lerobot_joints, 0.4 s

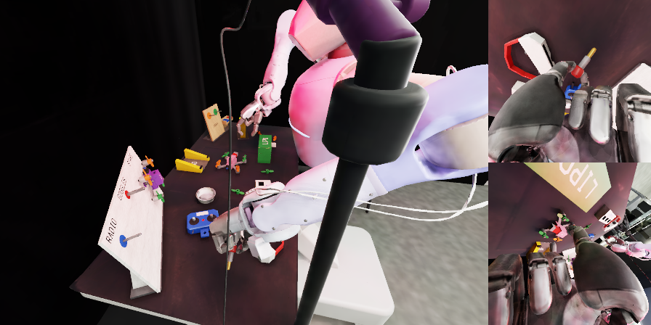R joints 139 -35 -82 126 -53 -40 -13, 361 -143 127, 2 35 -94, -100 7 1, 42, tips -55 -63 201, -51 -114 201, -28 -74 101, -8 -76 93, 11 -84 84. L joints 53 -100 7 104 -120 -7 6, 318 475 82, 3 16 -99, 100 -8 2, 20, tips -46 81 193, -45 110 193, -28 79 96, -7 80 91, 13 87 82. Camera 236 816 597, 12 -82 -55, -99 -15 0
{"right_j1.pos": 139.0, "right_j2.pos": -35.4, "right_j3.pos": -82.2, "right_j4.pos": 126.3, "right_j5.pos": -53.2, "right_j6.pos": -40.4, "right_j7.pos": -13.3, "right_grip.pos": 45, "right_thumb_x.pos": -54.7, "right_thumb_y.pos": -62.7, "right_thumb_z.pos": 200.5, "right_index_x.pos": -50.8, "right_index_y.pos": -114.3, "right_index_z.pos": 201.2, "right_middle_x.pos": -28.1, "right_middle_y.pos": -74.5, "right_middle_z.pos": 100.9, "right_ring_x.pos": -8.4, "right_ring_y.pos": -76.1, "right_ring_z.pos": 92.8, "right_little_x.pos": 11.3, "right_little_y.pos": -83.9, "right_little_z.pos": 83.7, "left_j1.pos": 52.9, "left_j2.pos": -100.2, "left_j3.pos": 7.2, "left_j4.pos": 103.9, "left_j5.pos": -120.4, "left_j6.pos": -6.9, "left_j7.pos": 6.1, "left_grip.pos": 21, "left_thumb_x.pos": -45.5, "left_thumb_y.pos": 81.0, "left_thumb_z.pos": 193.2, "left_index_x.pos": -45.1, "left_index_y.pos": 109.9, "left_index_z.pos": 192.8, "left_middle_x.pos": -27.7, "left_middle_y.pos": 78.8, "left_middle_z.pos": 96.3, "left_ring_x.pos": -6.8, "left_ring_y.pos": 80.2, "left_ring_z.pos": 90.7, "left_little_x.pos": 12.5, "left_little_y.pos": 86.6, "left_little_z.pos": 82.2}

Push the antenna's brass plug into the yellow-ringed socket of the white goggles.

{"right_j1.pos": 142.3, "right_j2.pos": -38.0, "right_j3.pos": -87.7, "right_j4.pos": 127.3, "right_j5.pos": -56.5, "right_j6.pos": -40.0, "right_j7.pos": -9.4, "right_grip.pos": 42, "right_thumb_x.pos": -54.5, "right_thumb_y.pos": -63.2, "right_thumb_z.pos": 200.5, "right_index_x.pos": -50.5, "right_index_y.pos": -113.6, "right_index_z.pos": 201.0, "right_middle_x.pos": -28.1, "right_middle_y.pos": -74.5, "right_middle_z.pos": 100.9, "right_ring_x.pos": -8.4, "right_ring_y.pos": -76.1, "right_ring_z.pos": 92.8, "right_little_x.pos": 11.3, "right_little_y.pos": -83.9, "right_little_z.pos": 83.7, "left_j1.pos": 53.2, "left_j2.pos": -101.1, "left_j3.pos": 7.3, "left_j4.pos": 103.6, "left_j5.pos": -115.0, "left_j6.pos": -7.9, "left_j7.pos": 8.7, "left_grip.pos": 13, "left_thumb_x.pos": -45.6, "left_thumb_y.pos": 81.0, "left_thumb_z.pos": 193.2, "left_index_x.pos": -45.1, "left_index_y.pos": 109.9, "left_index_z.pos": 192.8, "left_middle_x.pos": -27.7, "left_middle_y.pos": 78.8, "left_middle_z.pos": 96.3, "left_ring_x.pos": -6.8, "left_ring_y.pos": 80.2, "left_ring_z.pos": 90.7, "left_little_x.pos": 12.5, "left_little_y.pos": 86.6, "left_little_z.pos": 82.2}
